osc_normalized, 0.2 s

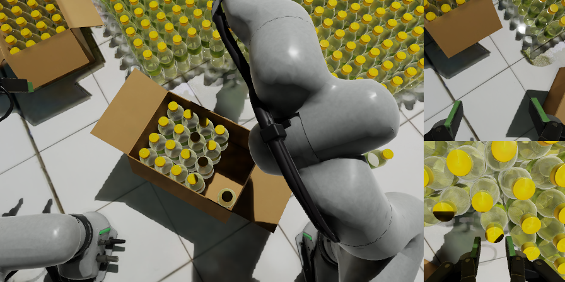R 666 -153 197, -1 0 -100, 30 -95 0, 39. L 343 445 370, 44 -2 -90, 3 -100 4, 90. Camera 57 -47 925, 28 3 -96, 2 -100 -3

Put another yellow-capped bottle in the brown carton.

[0.004, 0.001, -0.008, 0.000, 0.000, 0.000, 0.13, 0.000, 0.000, 0.000, 0.000, 0.000, 0.000, -0.99]
